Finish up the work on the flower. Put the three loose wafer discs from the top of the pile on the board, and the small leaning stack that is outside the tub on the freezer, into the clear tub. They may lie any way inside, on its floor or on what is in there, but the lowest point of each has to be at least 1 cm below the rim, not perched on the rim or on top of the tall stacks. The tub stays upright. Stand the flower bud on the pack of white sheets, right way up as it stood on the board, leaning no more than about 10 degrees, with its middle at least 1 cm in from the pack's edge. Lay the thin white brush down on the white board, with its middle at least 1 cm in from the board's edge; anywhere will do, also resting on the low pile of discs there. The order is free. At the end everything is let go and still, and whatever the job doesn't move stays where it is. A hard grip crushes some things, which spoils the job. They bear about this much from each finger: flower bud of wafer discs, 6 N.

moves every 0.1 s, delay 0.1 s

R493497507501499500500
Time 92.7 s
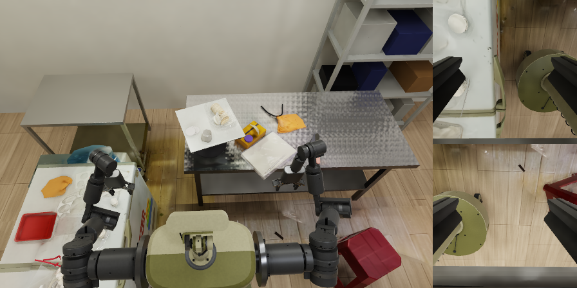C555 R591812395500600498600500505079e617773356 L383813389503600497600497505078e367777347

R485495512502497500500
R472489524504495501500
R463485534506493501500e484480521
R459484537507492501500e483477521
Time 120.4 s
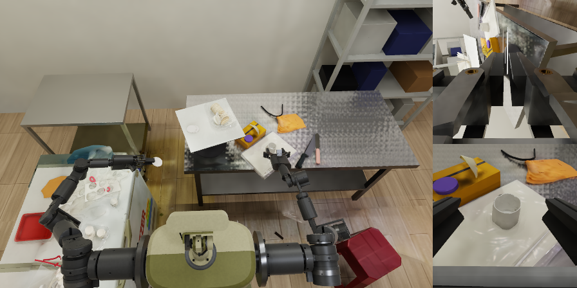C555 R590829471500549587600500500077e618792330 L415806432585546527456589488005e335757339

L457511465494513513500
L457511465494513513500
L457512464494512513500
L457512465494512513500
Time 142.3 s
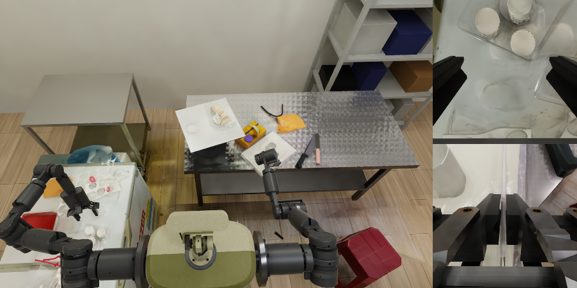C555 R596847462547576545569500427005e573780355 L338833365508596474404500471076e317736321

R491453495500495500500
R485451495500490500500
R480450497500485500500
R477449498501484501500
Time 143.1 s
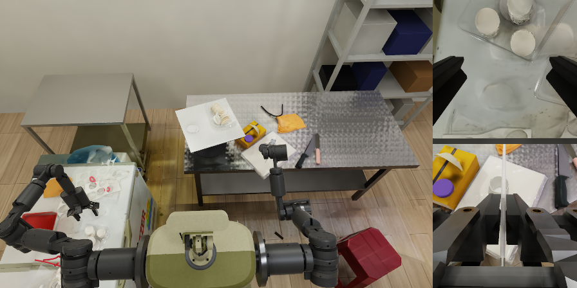C555 R580807459526576559591500459005e578781355 L338833365508596474404500471076e317736321

R453470508501481500500
R450479510500482500500
R447486512500482501500
R445490513500483501500
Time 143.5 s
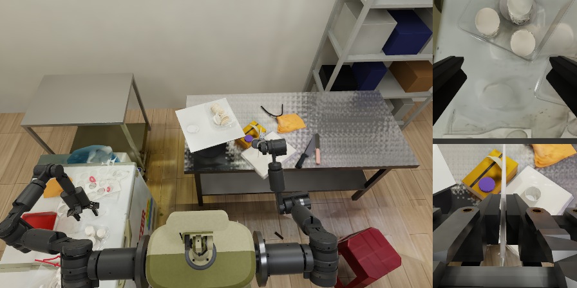C555 R560795462509576564599500486005e576775360 L338833365508596474404500471076e317736321

R445494513500484500500
R444496513500483500500
R444496513501483501500
R445497514501483501500
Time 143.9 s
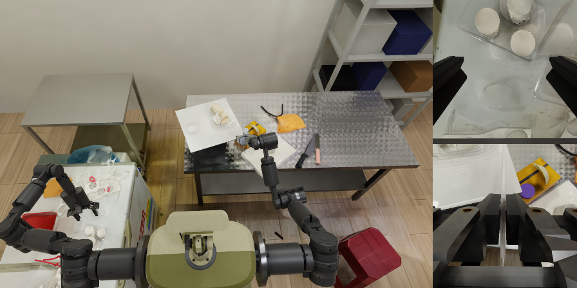C555 R532793467490576564599500516005e570768363 L338833365508596474404500471076e317736321

R445499514500483500500
R445501515500484500500
R445503515500484501500
R449508514500483501500
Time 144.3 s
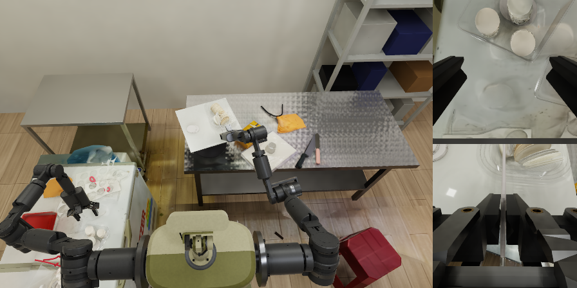C555 R511794472476576560593499538005e564760366 L338833365508596474404500471076e317736321

R453511514500482500500
R467515510500490500500e492472508
R481518505e494485503
R492516504
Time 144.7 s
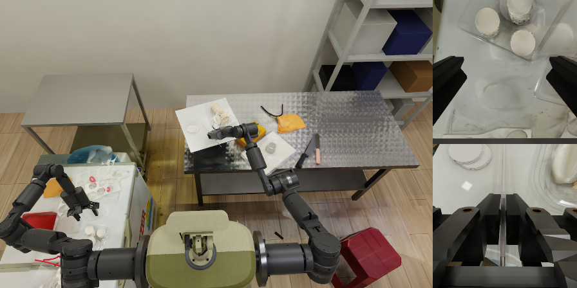C555 R494799477465576554584500555005e560749370 L338833365508596474404500471076e317736321

R498516500
R500510500
R500506500
R499502500
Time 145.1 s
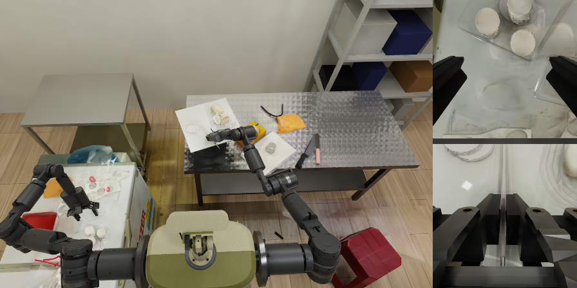C555 R493805477465576555584500555005e559749369 L338833365508596474404500471076e317736321

hold
hold
hold
R500500500500500500519
R500500500500500500519
